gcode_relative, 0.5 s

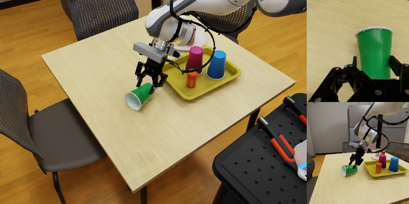R 620 250 68, -16 61 -78, 97 25 0, 66. Camera 2 669 836, 53 -40 -75, -61 -79 -1

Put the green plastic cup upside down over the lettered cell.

G91 G1 X0.3 Y-0.2 Z-14.0 A0.0 B0.0 C0.0 S66.3
